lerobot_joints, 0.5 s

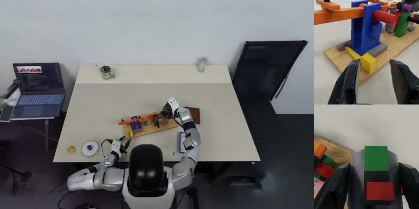R joints -72 -36 40 49 40 36 34, 453 -105 103, 58 50 -64, 65 -76 -1, 52. L joints -5 72 -51 -18 -47 -30 18, 266 132 78, 87 -47 -18, -47 -88 0, 33. Camera -180 -18 1068, 57 -2 -82, 0 -100 2
{"right_j1.pos": -72.1, "right_j2.pos": -35.6, "right_j3.pos": 40.0, "right_j4.pos": 49.1, "right_j5.pos": 40.2, "right_j6.pos": 36.1, "right_j7.pos": 33.9, "right_grip.pos": 65, "left_j1.pos": -4.6, "left_j2.pos": 71.5, "left_j3.pos": -51.2, "left_j4.pos": -18.0, "left_j5.pos": -46.6, "left_j6.pos": -30.0, "left_j7.pos": 17.5, "left_grip.pos": 41}

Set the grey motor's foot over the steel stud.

{"right_j1.pos": -71.9, "right_j2.pos": -35.5, "right_j3.pos": 40.4, "right_j4.pos": 49.1, "right_j5.pos": 40.2, "right_j6.pos": 36.2, "right_j7.pos": 33.9, "right_grip.pos": 14, "left_j1.pos": -4.6, "left_j2.pos": 71.5, "left_j3.pos": -51.2, "left_j4.pos": -18.0, "left_j5.pos": -46.6, "left_j6.pos": -30.0, "left_j7.pos": 17.5, "left_grip.pos": 43}
